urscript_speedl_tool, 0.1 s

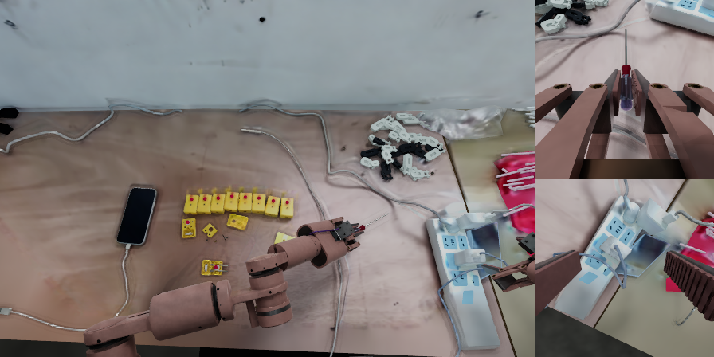R 442 638 103, 0 96 29, 81 -17 56, 81. L 181 733 178, 64 69 33, 46 -1 -89, 12. Camera 787, -4 92 40, 100 4 0

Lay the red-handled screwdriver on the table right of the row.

speedl(in_tool([0.000, 0.000, 0.000, 0.00, 0.00, 0.00]), a=5) # right
rq_move(0) # right
speedl(in_tool([-0.110, -0.011, 0.081, 0.00, 0.00, 0.00]), a=5) # left
rq_move(255) # left
